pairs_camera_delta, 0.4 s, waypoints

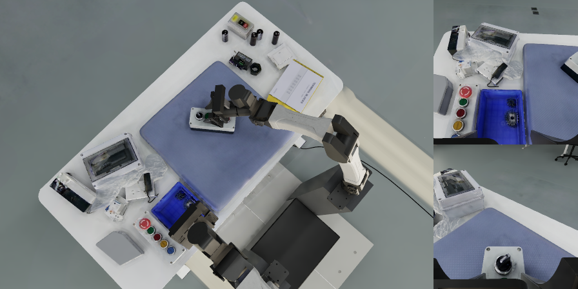R -34 -108 1218, -90 2 44, 9 -97 24, 49. L -79 232 1015, -57 -36 74, 67 -73 16, 73. Camera 1292, 0 -24 -97

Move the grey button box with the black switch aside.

R: position x=+8 y=+15 z=+44 rotation rx=-2.4 ry=+4.4 rz=-0.5 grip=+1 | L: position x=+0 y=+0 z=+0
